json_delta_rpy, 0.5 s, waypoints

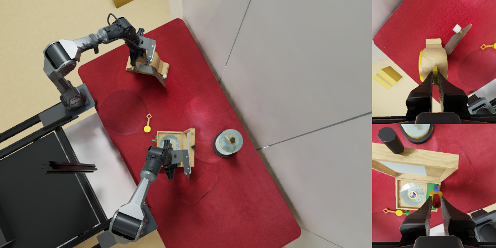R 257 -162 147, 17 -15 -97, -37 -93 7, 17. L 357 321 171, 13 -10 -99, -64 -77 -1, 9. Camera 283 -223 1397, 8 14 -99, 88 -48 0

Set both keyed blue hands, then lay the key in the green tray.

{"right": {"position": {"x": 2.3, "y": 3.7, "z": -7.6}, "rotation": {"roll": 2.9, "pitch": -3.0, "yaw": -8.3}, "grip": 0.04}, "left": {"position": {"x": -1.6, "y": -2.1, "z": 0.0}, "rotation": {"roll": -0.4, "pitch": 0.2, "yaw": 0.6}, "grip": 0.00}}
